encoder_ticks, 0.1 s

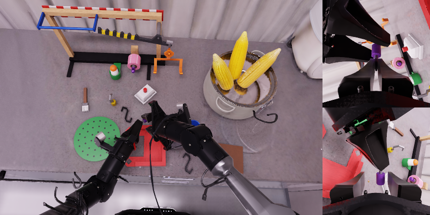R joints 36 102 -82 28 32 75, 370 37 125, 41 59 -69, 68 31 66, 42. L joints -41 93 -32 -20 -53 -60, 360 69 130, 91 -42 -7, 7 32 -94, 5. Camera 139 0 772, 40 -1 -91, 3 -100 2
2460,3214,1118,2362,2412,2907,42,1585,3105,1679,1818,1447,1366,5

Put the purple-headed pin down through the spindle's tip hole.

2460,3216,1111,2368,2407,2908,36,1585,3105,1679,1819,1447,1366,0
